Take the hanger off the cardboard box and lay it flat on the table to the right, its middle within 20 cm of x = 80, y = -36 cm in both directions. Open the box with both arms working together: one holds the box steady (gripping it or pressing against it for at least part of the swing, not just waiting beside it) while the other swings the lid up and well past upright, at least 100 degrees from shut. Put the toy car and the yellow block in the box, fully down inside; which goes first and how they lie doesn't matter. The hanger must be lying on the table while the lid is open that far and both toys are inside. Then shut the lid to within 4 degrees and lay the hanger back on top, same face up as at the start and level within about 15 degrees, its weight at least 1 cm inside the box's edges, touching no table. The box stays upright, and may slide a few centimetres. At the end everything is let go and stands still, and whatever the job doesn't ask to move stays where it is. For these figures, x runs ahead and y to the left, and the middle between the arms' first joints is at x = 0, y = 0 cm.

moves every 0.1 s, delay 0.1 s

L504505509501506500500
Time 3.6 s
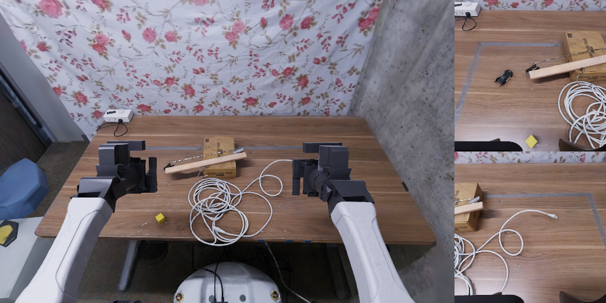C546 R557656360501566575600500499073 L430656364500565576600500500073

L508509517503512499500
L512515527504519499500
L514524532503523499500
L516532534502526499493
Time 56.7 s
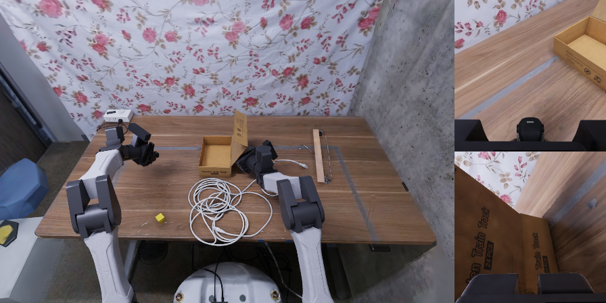C546 R500699430453532582544589491000 L418689424544555571580512441032

L526473509506493498490
L527471510506492497490
L533470511507491497490
L528470509507494497490
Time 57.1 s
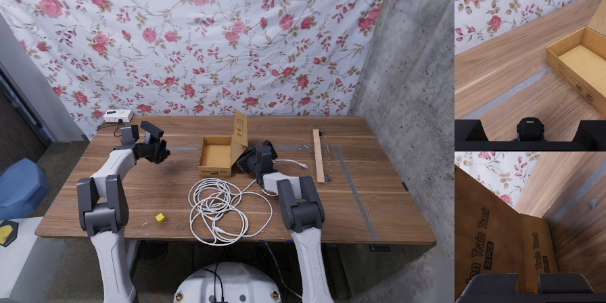C546 R500699430453532582544589491000 L428688427542554572582510444031

L534470509507495497490
L534470510507494496490
L537470512507492496490
L528471510507493496490
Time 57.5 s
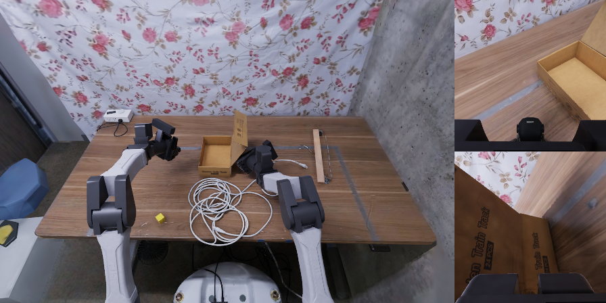C546 R500699430453532582544589491000 L441686430542552575584509447031

L531471512507494496490
L532472514507493496490
L536471517507492495490
L529475516507494496490
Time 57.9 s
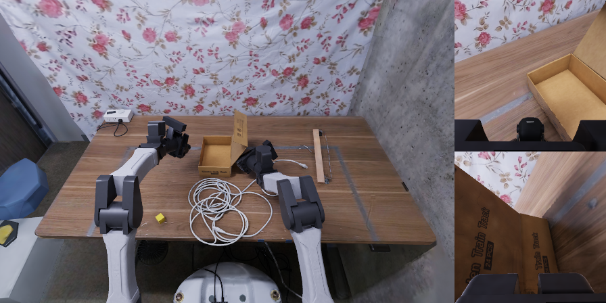C546 R500699430453532582544589491000 L452683433540549577587508451031

L532482516505494495490
L532490515503493495490
L536492517502492495490
L529493512502494496490
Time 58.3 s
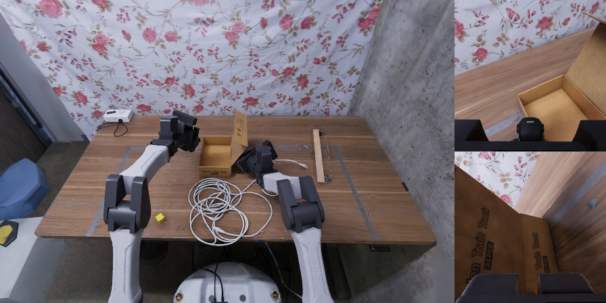C546 R500699430453532582544589491000 L462679436539545580588507453031

L532491511502494496490
L533490511502493495490
L536489514502492495490
L528494508500494496490
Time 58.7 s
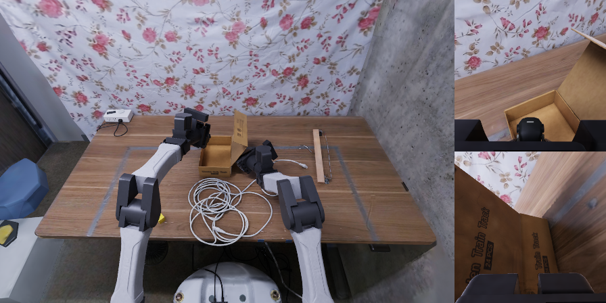C546 R500699430453532582544589491000 L473677441538541583590505457031

L530503505498494497490
L530512505496494497490
L530516507495493498490
L522531502492494499490
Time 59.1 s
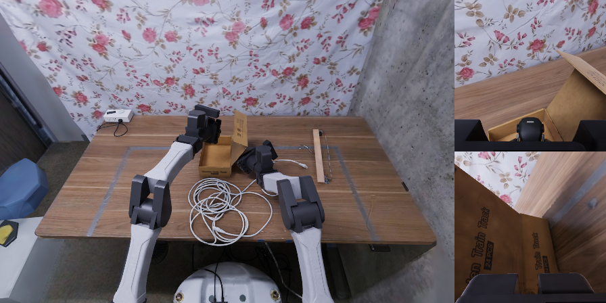C546 R500699430453532582544589491000 L485675446536537586592503460031

L512544497489496501490
L502543495489496502490
L497545497490496503490
L496543497491497503490
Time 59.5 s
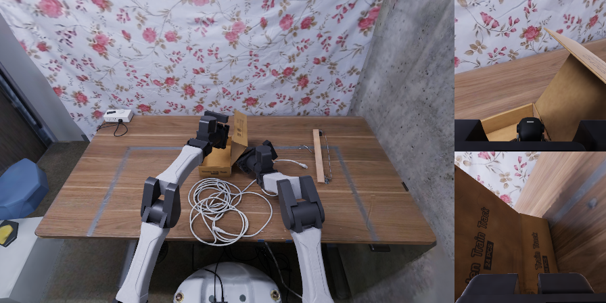C546 R500699430453532582544589491000 L490688445534544583592501461031

L496532498493497502490
L497529497493498501490
L497524497494498501490
L497521498495498501490
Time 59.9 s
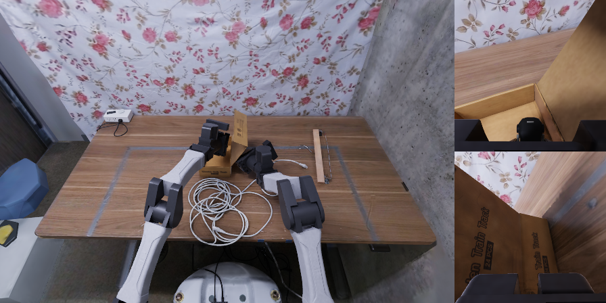C546 R500699430453532582544589491000 L490699444533550580592501462031

L498516498496498501490
L498515498496498501490
L497514497496498501490
L497512498496498501490
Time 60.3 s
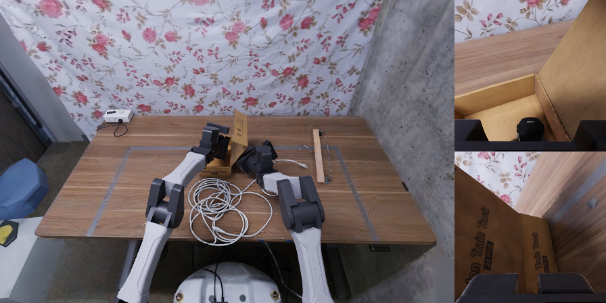C546 R500699430453532582544589491000 L489703444532552579593501462031

L497512497496498501490
L497513497496498501490
L496514496496498501490
L497515497496498501490
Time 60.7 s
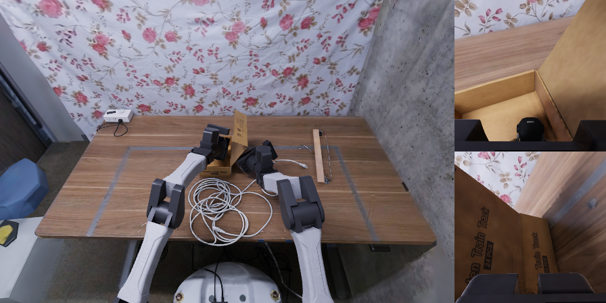C546 R500699430453532582544589491000 L489705444532553579593501462031

L497514497496498501490
L497513497496498501490
L497509497497498500490
L497504498498498500490
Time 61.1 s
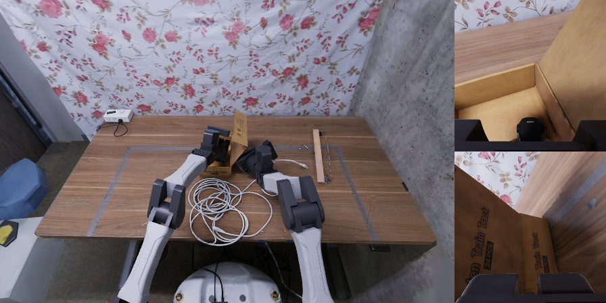C546 R500699430453532582544589491000 L489708444532555578593500462031

L498501498
L498502498
L498501498
L498501498
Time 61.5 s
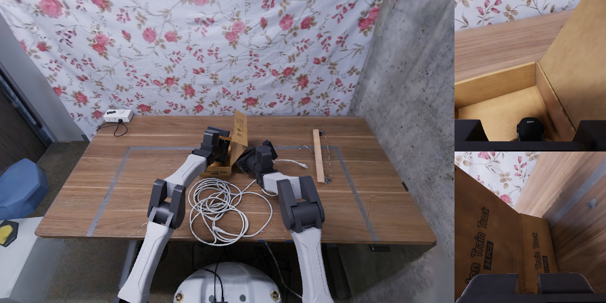C546 R500699430453532582544589491000 L489708444531555578593500463031

L499501498
L499501498
L499501498
hold
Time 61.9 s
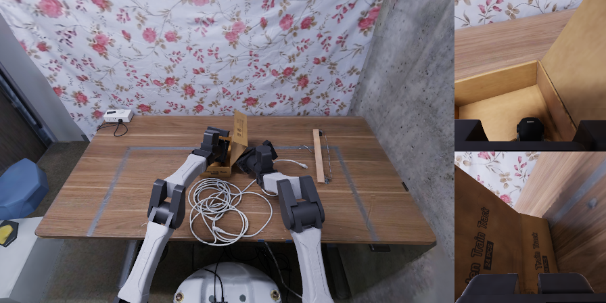C546 R500699430453532582544589491000 L489709443530555578593500464031

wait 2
L499500499499500500518
L500499499499500500518
L500498500500500500517
L501497501
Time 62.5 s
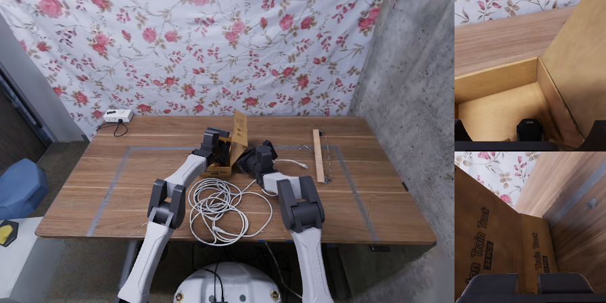C546 R500699430453532582544589491000 L489710443530556577593500464049

L500497501
L500497501
L501496501
L501497501
L501480502503500499500
L500464503506500498500
L501448503508500497500
L501432504511500496500
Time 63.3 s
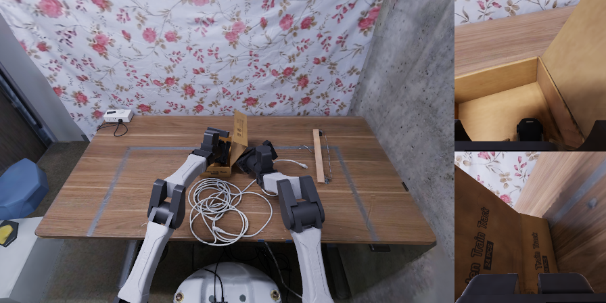C546 R500699430453532582544589491000 L489708443530556577593500464049

L502420504513500495500
L502417504514500495500
L493428493511501497500
L485442482507502500500
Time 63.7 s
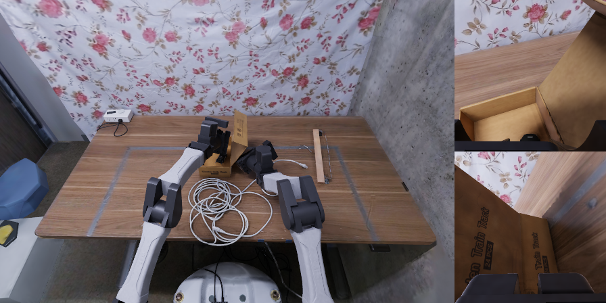C546 R500699430453532582544589491000 L489689443532547582593500464049

L478463472503504503500
L474473472502505504500
L472481473502505504500
L473485473502506504500
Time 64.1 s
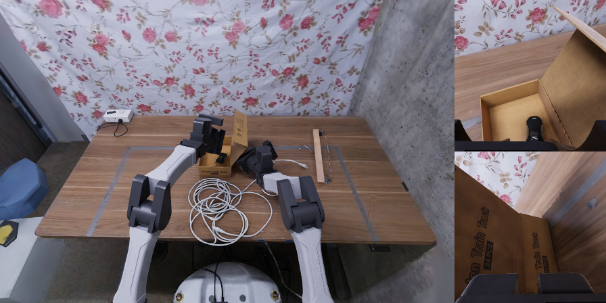C546 R500699430453532582544589491000 L480684432530554579593502463049

L475485472502507505500
L478482472503508504500
L479480472503508504500
L477481471503508504500
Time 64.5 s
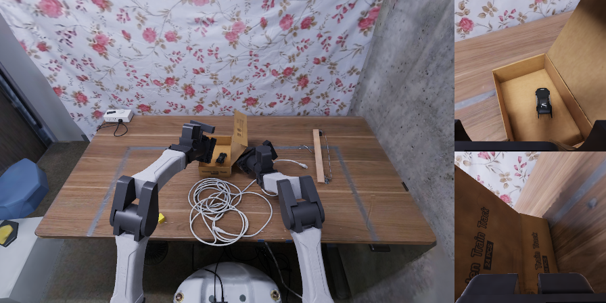C546 R500699430453532582544589491000 L471686420529560575592506460049

L477484471502508505500
L476488469500508505504
L476491467499508506500
L475495463497508506500
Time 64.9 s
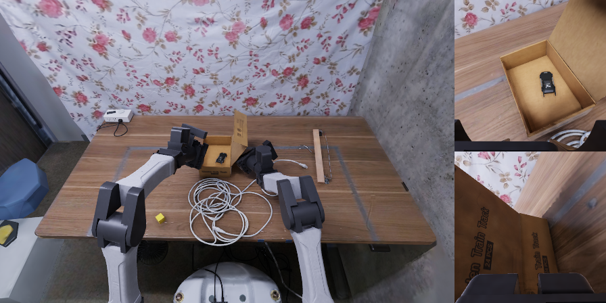C546 R500699430453532582544589491000 L464683412529562573590509457050

L475498461496508506500
L474500460496508506500
L475501460496508506500
L475503460496508505500
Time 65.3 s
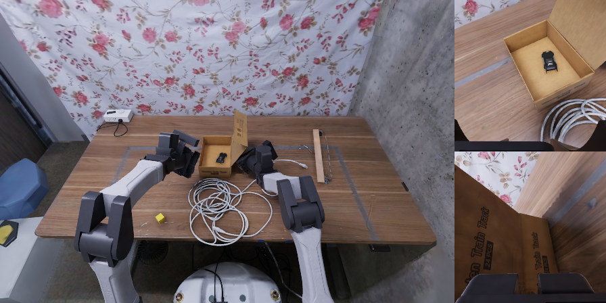C546 R500699430453532582544589491000 L454684400527568568587513453052

L475504460496507505500
L476505461496507504500
L476507461497507503500
L476508461498507503500
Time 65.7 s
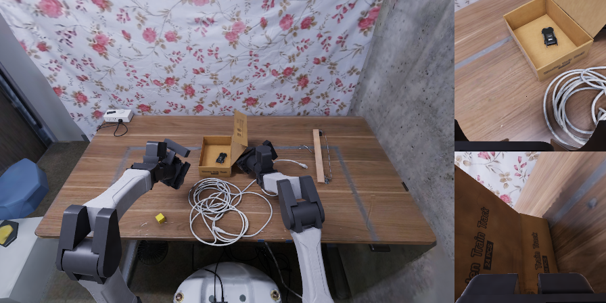C546 R500699430453532582544589491000 L445686388525572564585515450052

L477509462498506502500
L478510463499506502500
L478511465500506501500
L479512465501506500500
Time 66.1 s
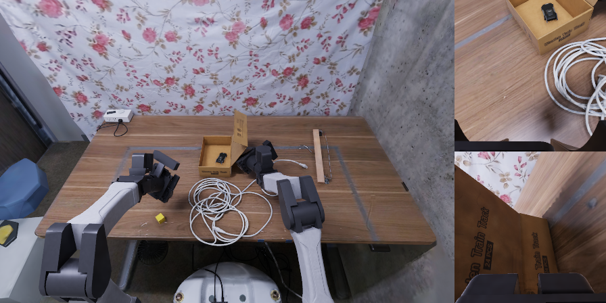C546 R500699430453532582544589491000 L436690376524575561585515449052

L479512467502506500500
L481510470503506500500
L484507476504506499500
L489504483505506499500
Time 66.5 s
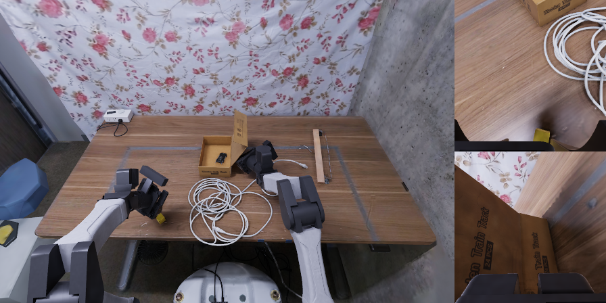C546 R500699430453532582544589491000 L428695365524577559585514448052

L492503487505506499500
L495502490505506499500
L496501492505505500500
L497501494505505500500
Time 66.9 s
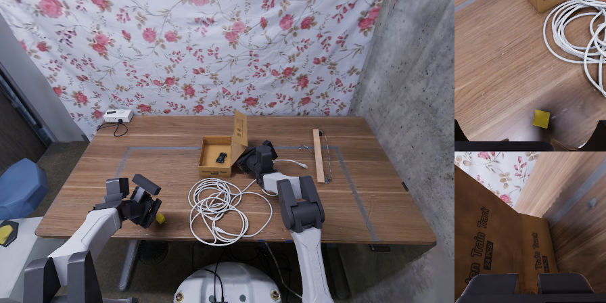C546 R500699430453532582544589491000 L424697359525577559584513448052

L497500495505504500500
L497500496504504499500
L497500497504504499500
L498500497504504500500
